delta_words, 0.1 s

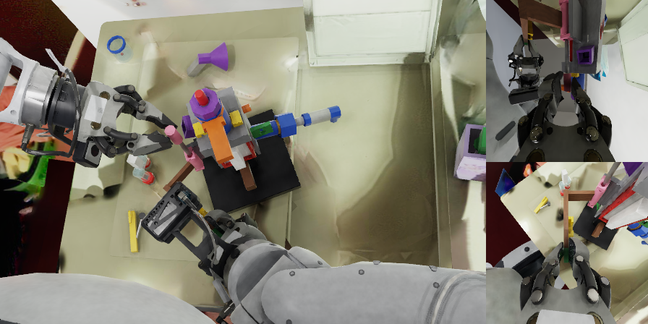R -207 704 160, -54 69 48, 67 1 74, 8. L -245 606 271, 83 53 -18, 21 0 98, 13. Camera 847, -21 92 34, 97 23 0

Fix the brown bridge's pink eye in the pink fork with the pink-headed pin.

R right 0 tipaway 0 close 8 L left 1 down 9 near 1 tipaway 0 close 13
